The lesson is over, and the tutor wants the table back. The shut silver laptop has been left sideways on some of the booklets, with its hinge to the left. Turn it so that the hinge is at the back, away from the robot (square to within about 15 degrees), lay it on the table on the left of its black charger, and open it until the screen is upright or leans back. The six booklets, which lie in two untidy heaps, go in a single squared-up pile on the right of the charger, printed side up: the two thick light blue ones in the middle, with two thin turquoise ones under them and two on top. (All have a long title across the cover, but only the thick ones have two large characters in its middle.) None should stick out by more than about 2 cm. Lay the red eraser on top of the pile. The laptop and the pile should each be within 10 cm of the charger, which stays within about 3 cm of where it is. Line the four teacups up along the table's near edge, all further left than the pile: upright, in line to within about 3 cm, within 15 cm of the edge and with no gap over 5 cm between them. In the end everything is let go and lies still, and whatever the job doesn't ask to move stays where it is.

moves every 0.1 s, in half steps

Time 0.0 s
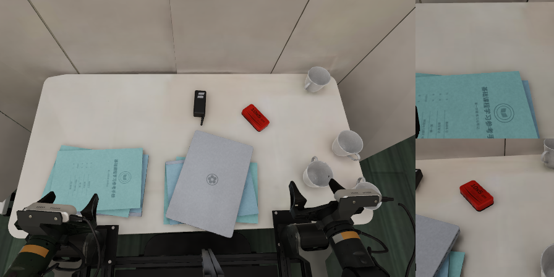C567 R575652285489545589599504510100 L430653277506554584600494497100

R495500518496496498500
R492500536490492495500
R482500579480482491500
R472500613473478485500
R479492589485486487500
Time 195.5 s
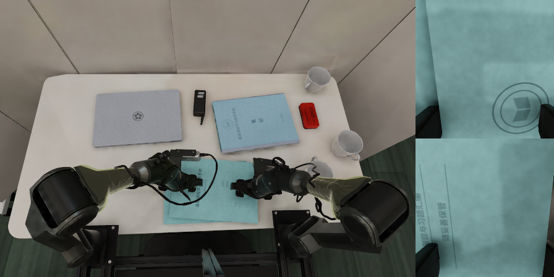C567 R547712288485599501599515495067 L491711295516599499599484494068

R487492517508502504500 L518496507504500494500
R487494517506500504500 L518494507504502494500
R487494515506500504500 L518496507504502496500
R487494515506500504500 L518496507504500496500
R487478515506502504500 L518480507504500494500
R487464515506502504500 L520464507504502494500
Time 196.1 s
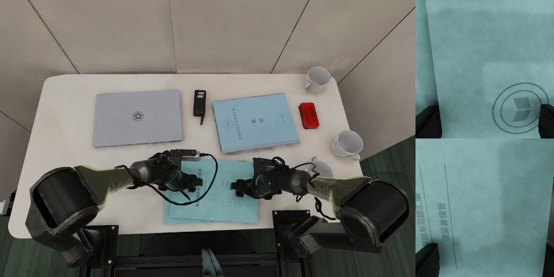C567 R546711288485599501599515495067 L491711294515599498599485494068

R487454515506502506500 L518454507504502494500
R487450513506500506500 L520444507504502494500
R494452506 L527434513507500490500
R496454502 L531428518509500488500
R498456502 L531428518511502489500
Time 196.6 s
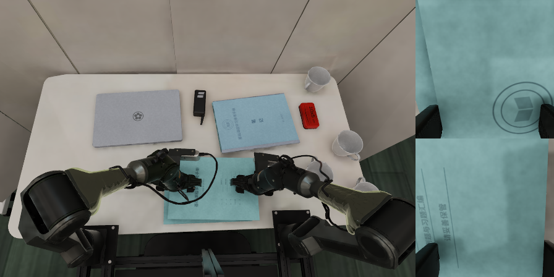C567 R545703290483599503598517496067 L489706293512599495599488495068

R498458502 L531430518511502489500
R496466500 L529440518511502487500
R496474500 L531448516511502487500
R496484500 L531456516511500487500
R496488500 L531460516509500486500
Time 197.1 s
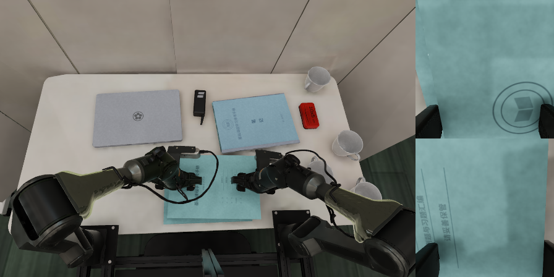C567 R545698290483599503599517496067 L489702293512599496599488495068

R496492500 L531464516509502486500
R496492500 L531464518511502487500
R496492500 L531464518511500487500
R496492500 L531464516509500486500
R496494500 L529470516509500488500
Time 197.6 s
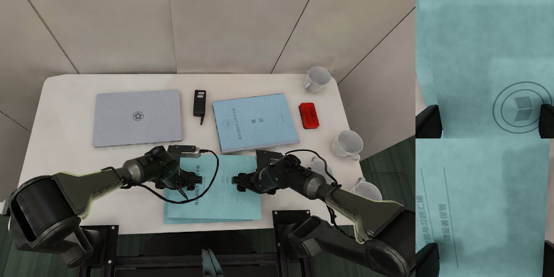C567 R545698290484599503599516496067 L489700293513599496599487495068

R494494502 L527474513509500488500
R494494502 L527474513509500488500
R494494502 L527474513509500488500
R494494502 L527474513509500488500
R494494502 L527474513509502488500
R494494502 L527474513509502488500
R494494502 L527474513509500488500
R494494502 L527474513509500488500
R494494502 L527474513509500488500
R494494502 L527474513509500488500
R494494504 L529474516509500488500
R496494506 L531474516509500488500
R503494512 L539472522509500486500
R509494521502500502500 L545472526509498486500
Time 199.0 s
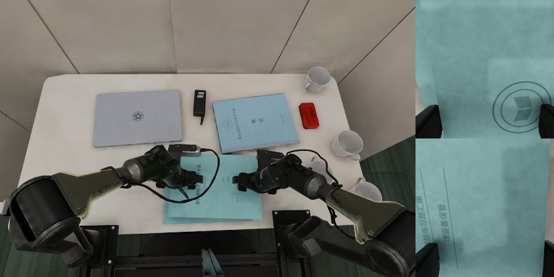C567 R547698290484599503599516496067 L491699294514599497599486495068

R520494533502496502500 L554472533509496486500
R528494542502492502500 L562476537507492486500
R536496546500490502500 L570476544507492484500
R540498546498490502500 L576476544507490484500
R543500548496490504500 L582476548505490484500
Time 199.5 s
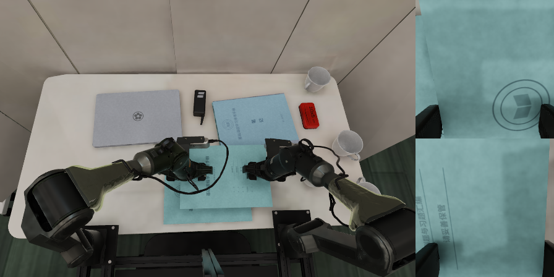C567 R555697301484599504599516502067 L499698301517599499599483500068

R547502549492488504500 L585474551505488482500
R551502551490486503500 L591472553505488482500
R553504549488484503500 L595470557505486480500
R550504547486484503500 L595470563505486480500
R546508542484484505500 L593470565505486480500
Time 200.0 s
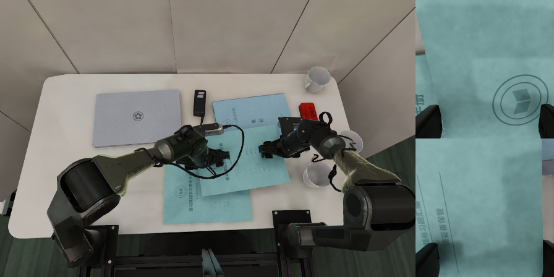C567 R569696320485599507598514511067 L513697312522598501597478508068

R540510540482486505500 L586470571507488480500
R534512540480486507500 L582470576507488480500
R524514539478488507500 L574472584507490480500
R516516539476490509500 L567472588507492480500
R506516536476492509500 L555474591507494480500
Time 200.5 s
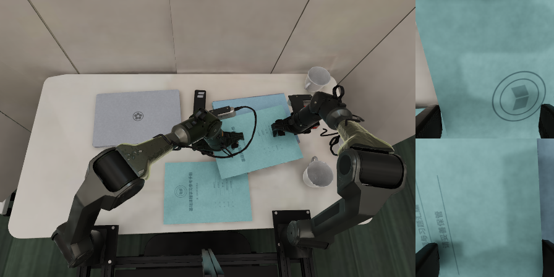C567 R580696341485599508597513518067 L525698327528596504595471515068

R498518536476492509500 L549474593507498480500
R488518529476494509500 L541474590507500482500
R483520523474494509500 L537472586507502482500
R479520513474494509500 L534472576507504484500
R478520507474494509500 L533472566507504484500
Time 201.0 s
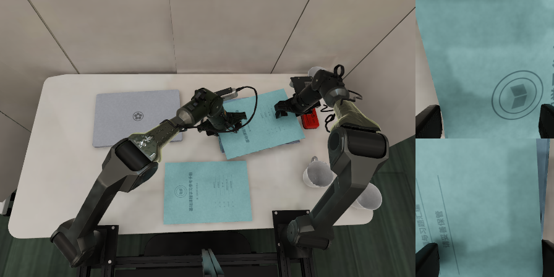C567 R583697357485599508597513519067 L529699343533594504593466517068

R476522497474494509500 L531474556507504486500
R474524491474496509500 L532476546507504486500
R473534475474496509500 L528486530507504488500
R470542462474496509500 L525494517507502488500
R468542452476496509500 L526494507507502490500
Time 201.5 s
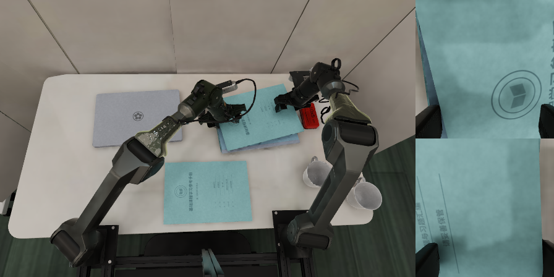C567 R585701365484599506597514519067 L530702352535593504592464517068

R468536452476496507500 L524492505507502490500
R468528454480496507500 L524486503509502488500
R468524452480496507500 L524482503509502488500
R468520452480496507500 L524478503507502490500
R468520452479496509500 L524478503507502490500
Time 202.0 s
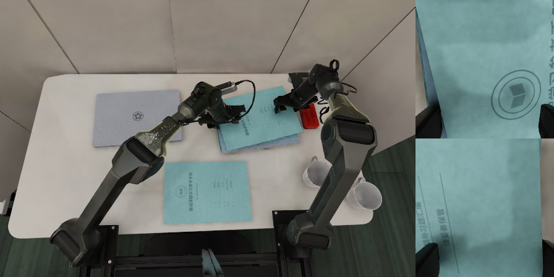C567 R585703365485599506597514519067 L530703352536593505592464517068

R468520452477496509500 L524476503507502490500
R469518450477496509500 L524478501507502490500
R468516454480496507500 L522478501507502490500
R468514454480496507500 L522478503506502492500
R468514456482496507500 L522478503506502492500
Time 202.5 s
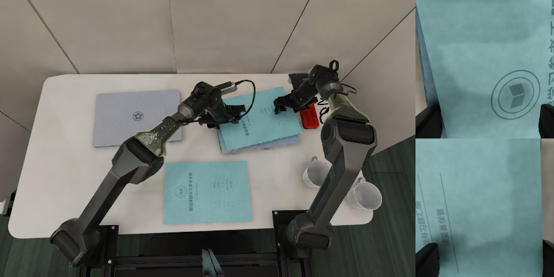C567 R585703365485599505597514519067 L530703352536593505592464516068

R468514456482496507500 L522478501506502492500
R468512458482496507500 L522478501506502492500
R468510460482496507500 L522478501506502492500
R468510460482496507500 L522478501506502492500
R466510460482496507500 L522478501507502490500
R468510462484496507500 L522480501506502492500
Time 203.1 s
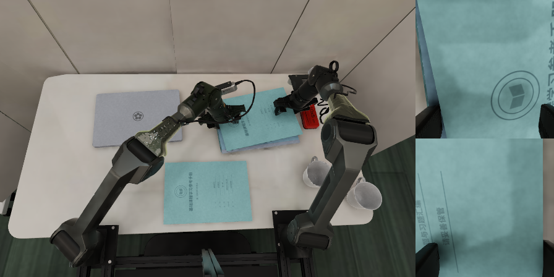C567 R585704364485599504597514519067 L530703352536593505592464516068

R468510464484496507500 L522480501506502492500
R468508464484496507500 L522480501506502492500
R468506466486496507500 L522480501504502492500
R468508466486496507500 L522480501506502492500
R468508466486496507500 L522480501506502492500
R470506468486496507500 L524480499506502492500
